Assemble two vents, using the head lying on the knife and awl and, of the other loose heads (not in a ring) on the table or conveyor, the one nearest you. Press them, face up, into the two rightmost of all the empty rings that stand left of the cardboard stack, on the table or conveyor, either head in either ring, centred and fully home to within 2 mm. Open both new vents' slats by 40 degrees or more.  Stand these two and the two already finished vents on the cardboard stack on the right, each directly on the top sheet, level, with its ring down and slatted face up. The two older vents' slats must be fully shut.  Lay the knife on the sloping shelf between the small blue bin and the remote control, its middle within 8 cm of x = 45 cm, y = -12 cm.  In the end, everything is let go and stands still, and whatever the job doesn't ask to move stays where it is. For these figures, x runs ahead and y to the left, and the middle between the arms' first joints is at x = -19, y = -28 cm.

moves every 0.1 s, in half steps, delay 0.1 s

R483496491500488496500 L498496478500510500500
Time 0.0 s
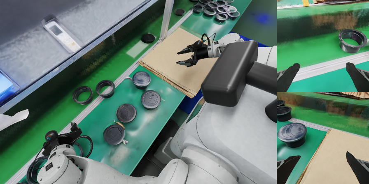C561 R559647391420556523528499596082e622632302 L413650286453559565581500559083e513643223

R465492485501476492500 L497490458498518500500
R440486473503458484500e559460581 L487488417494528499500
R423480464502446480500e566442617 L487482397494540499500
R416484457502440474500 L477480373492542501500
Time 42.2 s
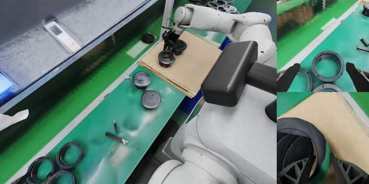C561 R547669425474596493476500597032e616586372 L409641244501564577600500499082e484590174

R500510502
R500506500
hold
hold
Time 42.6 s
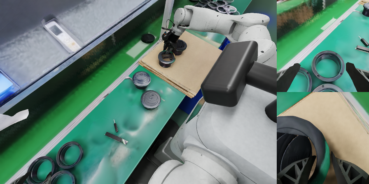C561 R547671425474596493477501597032e616587372 L409641244501564577600500499082e484590174

R500474500
R500448500
R485426491
R472422478502502502500
R443442447502506502500
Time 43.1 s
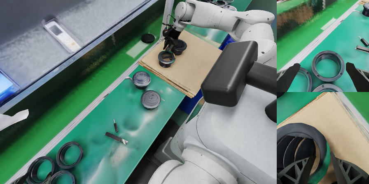C561 R545659423474596493478501597032e617584372 L409641244501564577600500499082e484590174

R421464424502510502500
R408484405500508502500
R404492404500508502500
R403502400500508502500
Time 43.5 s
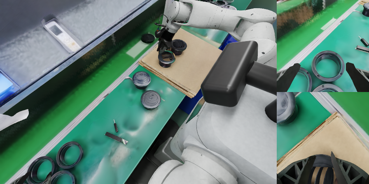C561 R528655406474596497487500599032e616583373 L409641244501564577600500499082e484590174

R403506400500510502500
R416528411498510500500
R423548422502516498500e429438536
R442558433503516494500e432460530
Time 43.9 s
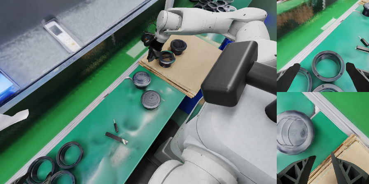C561 R512659391469595496492501600032e608582376 L409641244501564577600500499082e484590174

R464560449503512492500e442478521
R486534477504506496500
R498508494
R498496500
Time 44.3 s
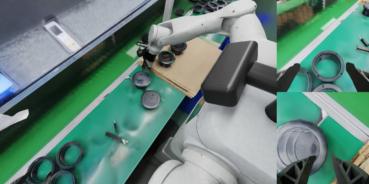C561 R507667385473596500498500600032e601579379 L409641244501564577600500499082e484590174

hold
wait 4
R494520500500502500500
R488540501500504500500
R494546499
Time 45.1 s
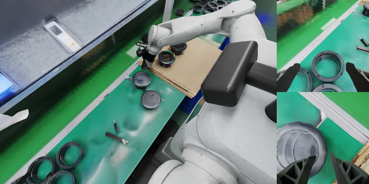C561 R506669385472596500499499600032e600580379 L409641244501564577600500499082e484590174

R500538500498502498500
R502532502
R502530500
R504520500e486490503
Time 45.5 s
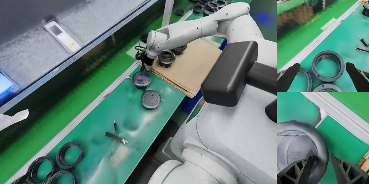C561 R505675385472596500500500600032e598582380 L409641244501564577600500499082e484590174

R504512500e488484505
R502502504502500498469
R500502502502500498469
R500502500500500500482
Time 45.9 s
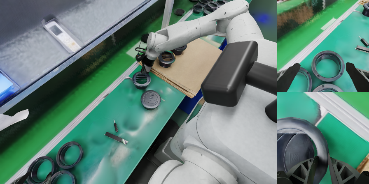C561 R506677385472596500500500600018e596580380 L409641244501564577600500499082e484590174

R500502500500500500483
R500502500500500500483
R502502502500500500483
R502484502
R504468502
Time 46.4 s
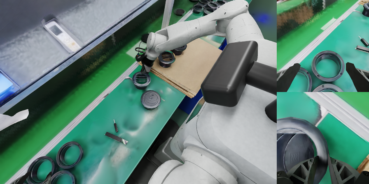C561 R506677385472596500500500600018e596580380 L409641244501564577600500499082e484590174

R502458500
R500460498
R498476498
R496488496
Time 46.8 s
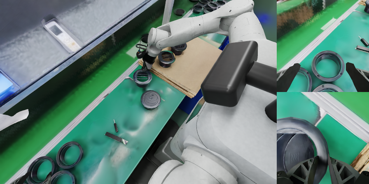C561 R507670385473596500500500600018e599578380 L409641244501564577600500499082e484590174

R498496496
R498496498
R498496500
R498496500
R498496498
hold
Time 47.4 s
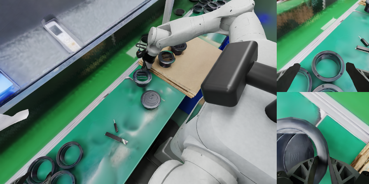C561 R507670385472596500500500600018e599578380 L409641244501564577600500499082e484590174

hold
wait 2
R522488496500486498490
R541474491500472500490
R573456486500456500490
